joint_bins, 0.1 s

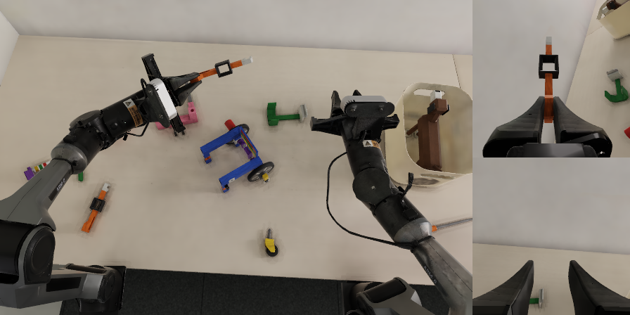R joints 23 71 -40 61 -20 -54, 377 -202 286, 96 8 -27, 9 -100 0, 35. L joints -8 89 -51 69 -47 -3, 398 108 289, 66 -74 -15, -56 -35 -75, 8. Camera -3 0 878, 37 2 -93, 6 -100 0

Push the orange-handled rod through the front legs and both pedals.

125 124 137 139 118 130 91 128 128 128 128 128 128 0
